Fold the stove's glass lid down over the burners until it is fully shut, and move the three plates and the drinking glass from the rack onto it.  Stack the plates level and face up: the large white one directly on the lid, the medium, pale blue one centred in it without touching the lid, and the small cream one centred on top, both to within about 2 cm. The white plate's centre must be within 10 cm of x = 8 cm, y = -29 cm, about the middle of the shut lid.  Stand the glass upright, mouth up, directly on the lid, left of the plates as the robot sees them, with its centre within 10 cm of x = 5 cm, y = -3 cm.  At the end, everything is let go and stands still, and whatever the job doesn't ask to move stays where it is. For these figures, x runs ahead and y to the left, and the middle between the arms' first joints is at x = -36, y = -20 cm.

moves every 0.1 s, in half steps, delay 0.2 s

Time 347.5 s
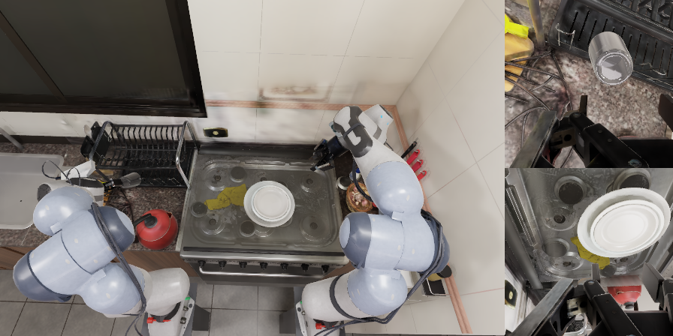C559 R565735396446584492500491400048e578645289 L355766385514584552591469526074e413643283

L493490513506496504500
L495492510506496504500
L495492510506496504500
L497494508506496504500
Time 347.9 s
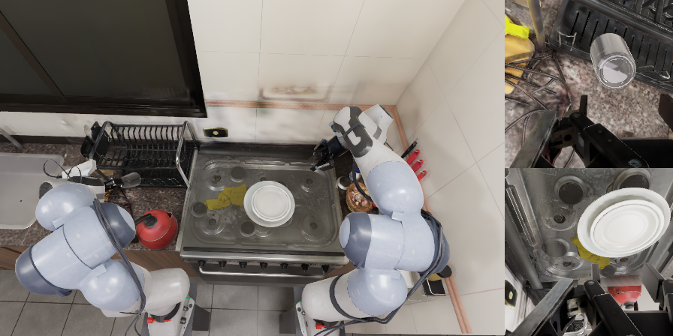C559 R565735396446584492500491400048e578645289 L354766386513584552591469527074e412644285

L500496506
hold
hold
L502502496
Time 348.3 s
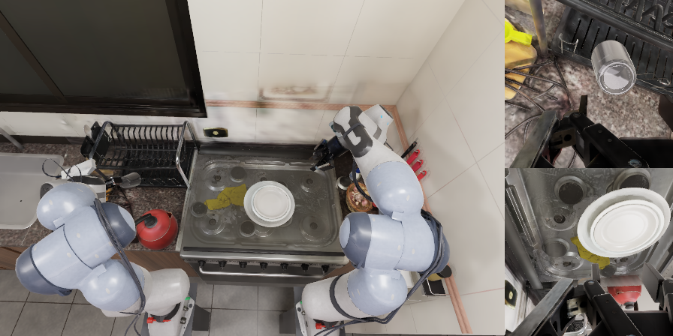C559 R565735396446584492500491400048e578645289 L354765387511583555591470527074e413644285

L502502496
L502502496
L502502496
L502500498
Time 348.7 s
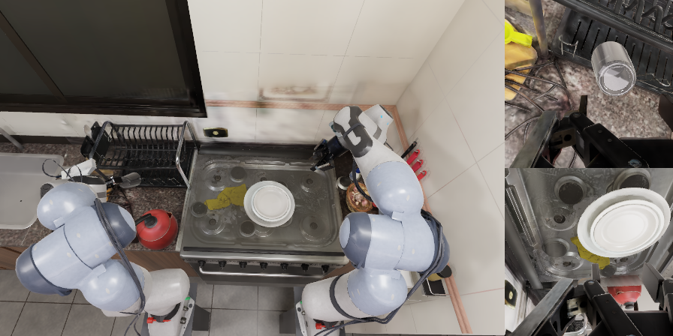C559 R565735396446584492500491400048e578645289 L354766387511583555591470527074e413644285

hold
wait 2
L503510514
L502522526500502498500
L502544546
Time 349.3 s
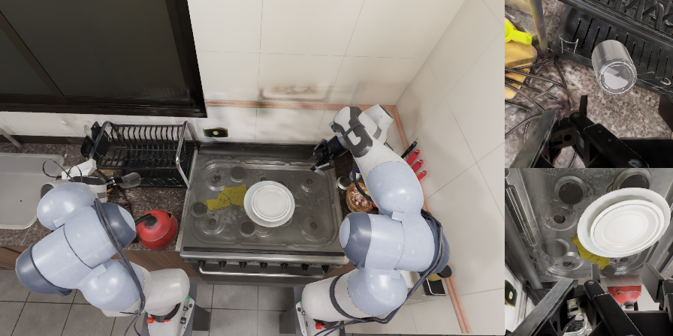C559 R565735396446584492500491400048e578645289 L354766387511583555591470527074e412644286

L497562562494502498500
L496576569494502498500
L496582571494502498500
L495578563494502500500
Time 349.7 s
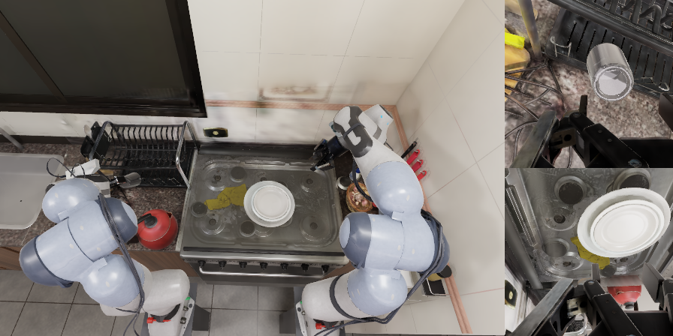C559 R565735396446584492500491400048e578645289 L356770392512582556591469527074e412646293

L496570554
L494554545
L493540537
L492526527500502498460
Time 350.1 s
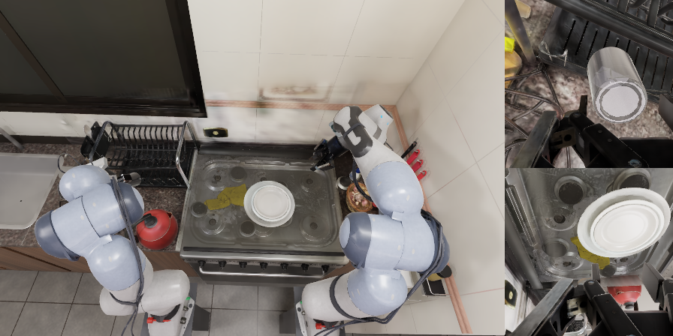C559 R565735396446584492500491400048e578645289 L357780399512583554591469527074e411649304

L493516519500500498460
L495510514500500498460
L497508512500500498460
L497508512500502498460
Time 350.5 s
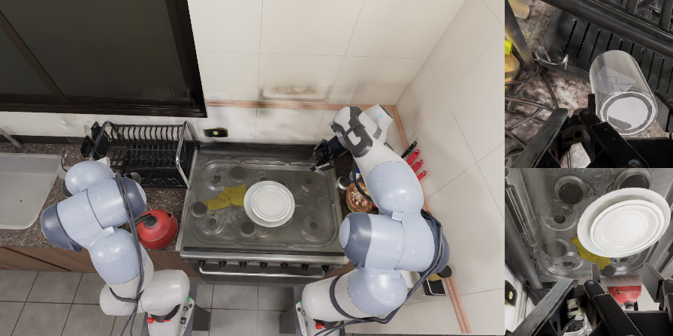C559 R565735396446584492500491400048e578645289 L356783400512584553591470527058e411651308

L497508512500502498460
L496492500500502498460
L495478488
L493452468
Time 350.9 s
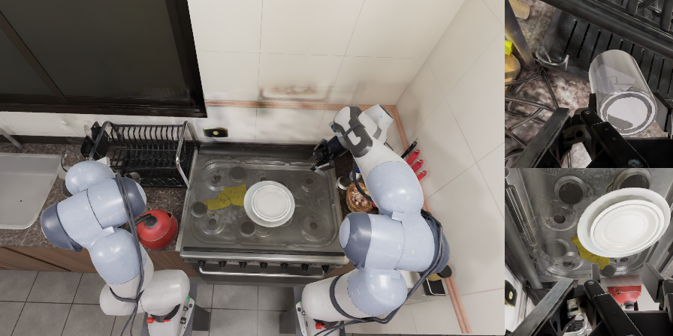C559 R565735396446584492500491400048e578645289 L356783400512584554591470527058e411651308

L492426448
L492400430
L499386416
L511380411504498494490
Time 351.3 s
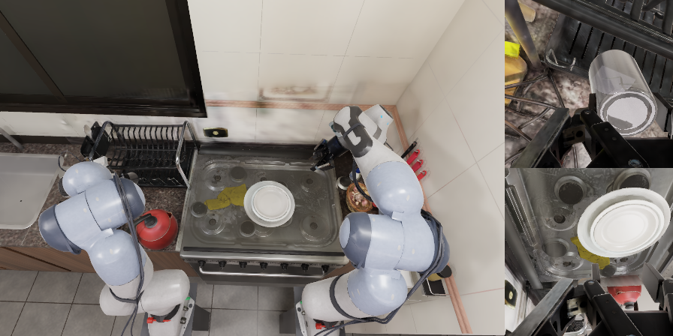C559 R565735396446584492500491400048e578645289 L352778398510585552592472527058e411649303

L517382414503498492490
L530366429501500492490
L538350443502500494490
L561344457501506492490
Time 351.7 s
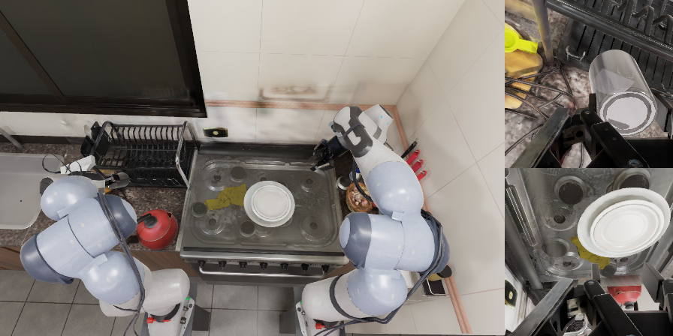C559 R565735396446584492500491400048e578645289 L350763389511584553592471527058e413644286

L581348465501510492490
L608380471499518490490
L624410474497524488490
L647440476495530486490
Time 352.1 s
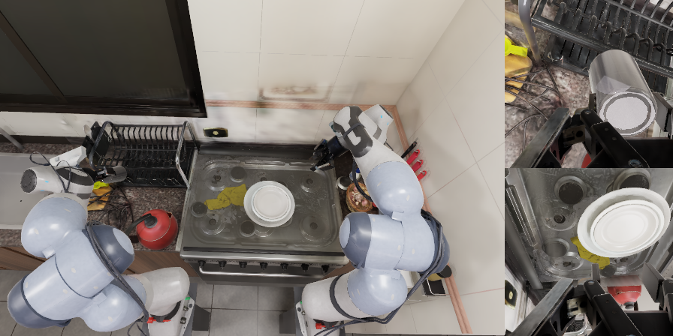C559 R565735396446584492500491400048e578645289 L359741387517582554592467521058e417643269

L661458477493536485490
L673466480493540485490
L679468481493542485490
R482502497500500506500 L681468483495544484490
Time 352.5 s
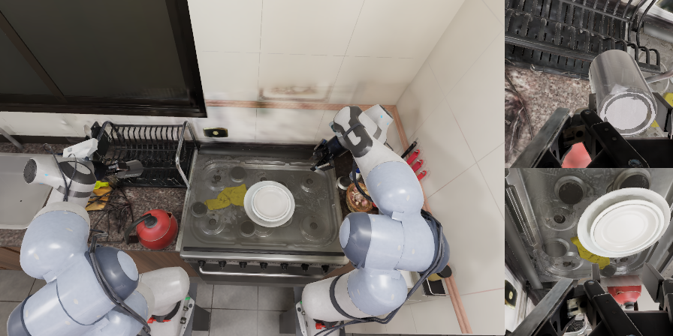C559 R565735396446584492500491400048e578645289 L381733387534581549591459504058e420643260

R463506495499500510500 L679468485497544482490
R431510492500498520509 L676472488497542482490
R405514492500498528509 L672474490499540482490
R391516491501496532515 L664480493499538482490
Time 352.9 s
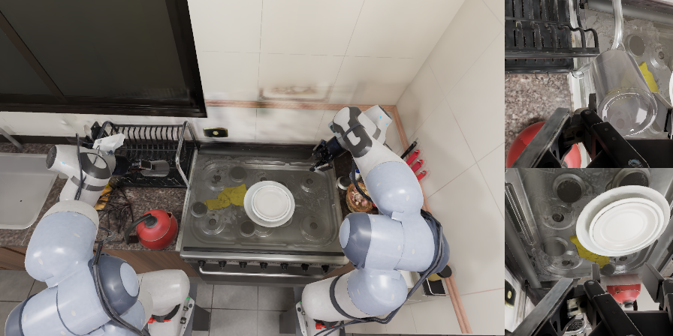C559 R562736396444582491501490401048e578645289 L409730387551578536586451485058e420643258

R389520491501496532507 L660486493499536482490
R391522495503498532512 L664498495499536482490
R392522499503498534507 L670512498499538484490
R392526501503498534512 L675530502497538484490
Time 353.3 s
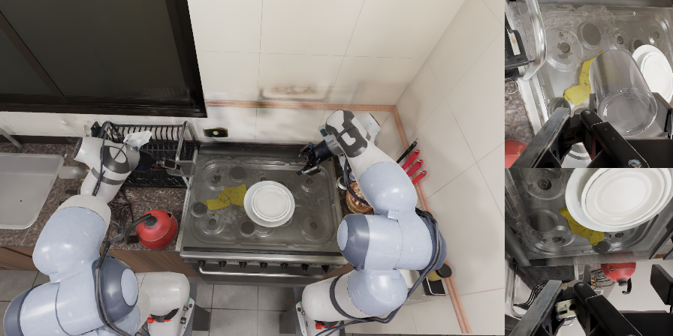C559 R545737392432572489504489401064e577645290 L434728387564573525577444468058e420643260

R394528503501498534507 L675544504495536486490
R394530507501498532512 L667554507495532486490
R394530509501498532506 L657560511495530488490
R406528510502498528510 L640558515497524492490
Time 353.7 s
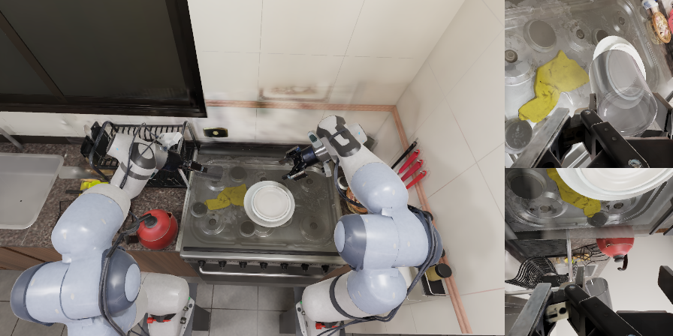C559 R529739390421560488508490401076e575645291 L462733386573567511564438455058e420642269

R417526511502498526500 L626554518498520494490
R439522513502500520506 L602544516500516494490
R455516514501502516500 L586534515500514494490
R473512516501502510500 L557522511500510496490
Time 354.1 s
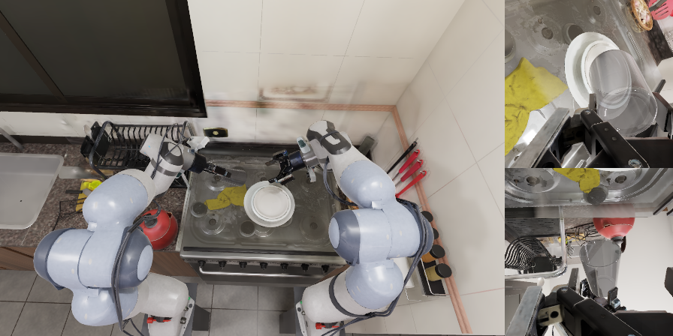C559 R515742388414549486511491401086e573646295 L484743387577564500555434448058e424643281

R485508517503502508500 L539512511500506498490
R491506519502502506500 L521502508
R493504519502502506500 L508496505
R493504517502502506500 L502494502
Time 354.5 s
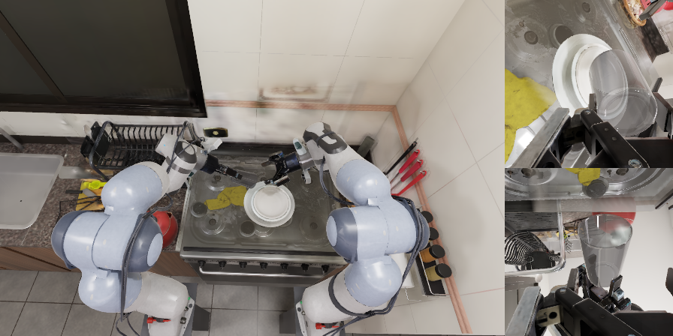C559 R513743388413547486511491401087e572647297 L492746388578562496551433446058e427644289

R493506517502502506500 L502494500
R495506514 L502494500
R497508512 L502496498
R499504510 L500496498
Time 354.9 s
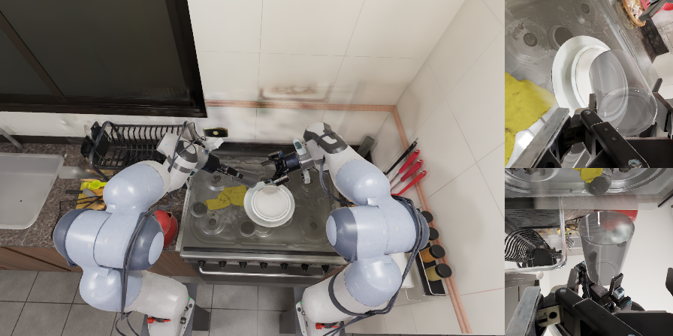C559 R512743389412546487511492401087e572647297 L492746388578562496551433446058e427644289

R499500510
R501496508
R500496504 L498496498
L498496498
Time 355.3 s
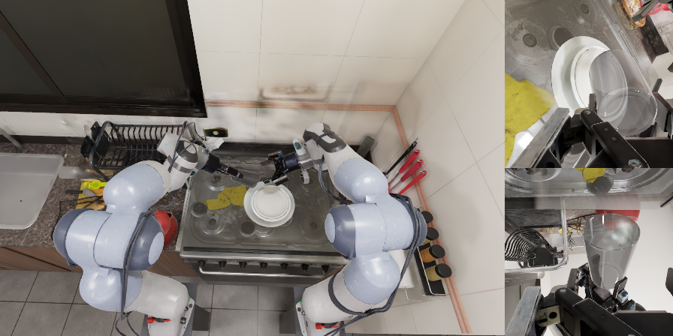C559 R512744390412545487511493401087e572648299 L492746388578562496551433445058e427644289

L498496498
L498498498
hold
hold
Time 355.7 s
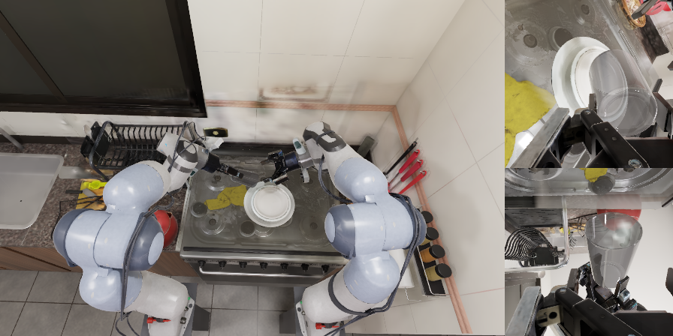C559 R512744391412545487511493401087e572648299 L492746389578562497551433445058e427644289

R500500496 L500500496
R500500496 L500500496
R500500496 L500500496
L500502496
L500502496
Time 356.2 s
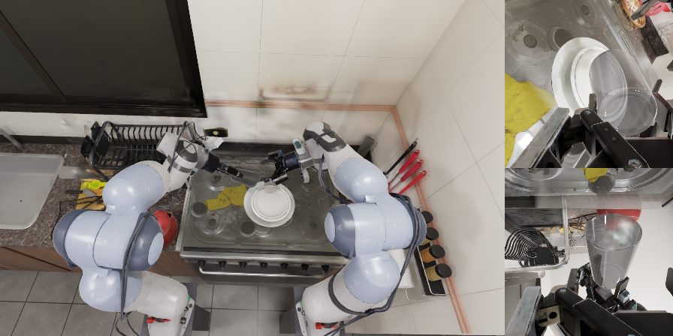C559 R512744391412545487511493401087e572648299 L492746389578562497551433446058e427644289

hold
hold
hold
hold
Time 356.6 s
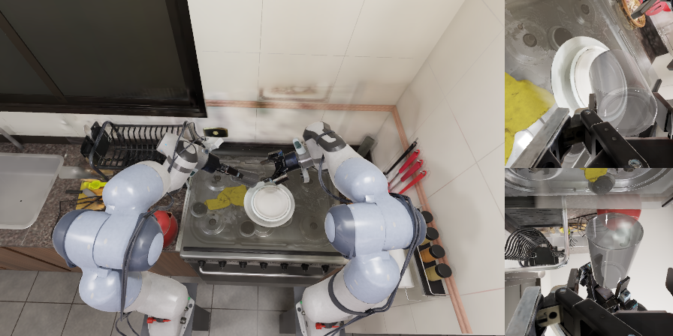C559 R512744391412545487511493401087e572648299 L492746388578562497551433446058e427644289

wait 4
R488512499500498498500
R476526498502496498500
R460538497504496498500
R448550498504496498500
R442552501506498498500
R438550503506498498500
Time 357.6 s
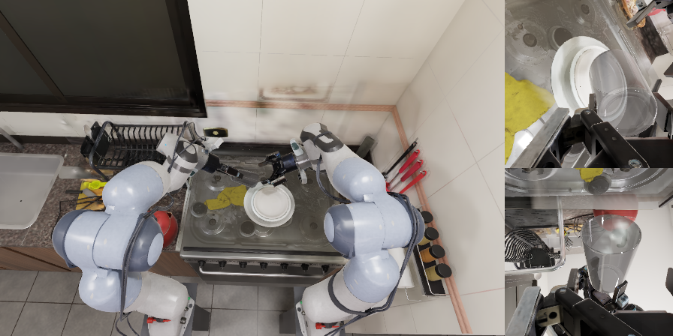C559 R508747389412545485513491401087e571649300 L492746388578562497551433446058e427644289

R448540504506500498500
R458532505508500497500
R477522508508502499460
R487514511508502499460
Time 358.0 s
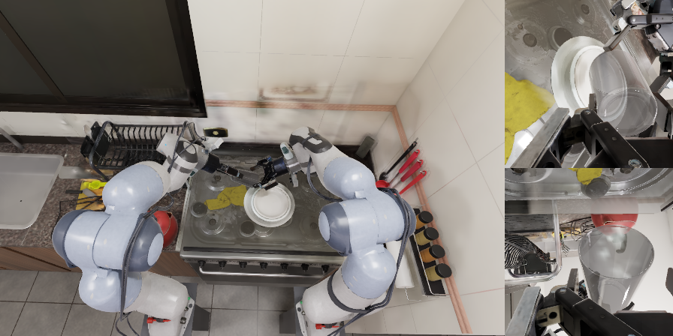C559 R500752387413546483514491401087e569650303 L492746388578562497551433446058e427644289

R495510512508502499460
R495508506506500500460
R494506504506500502460
R494506504506500502460
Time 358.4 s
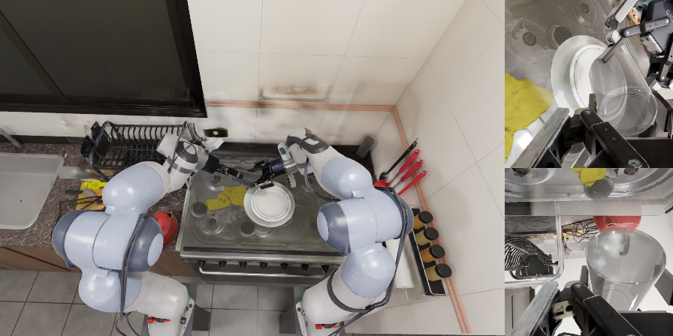C559 R499753388413547485513491401068e568650303 L492746388578562497551433446058e427644289

R494506504506500502460
R494506504
R494506502
R496506500
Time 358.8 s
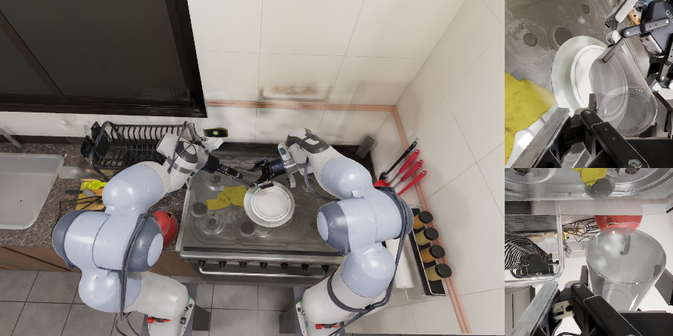C559 R499753389412546485513492401068e568650304 L492746388578563497551434446058e427644289

R496506500
R498506498 L502498498
R498504498 L504498498
R498504498 L504496498
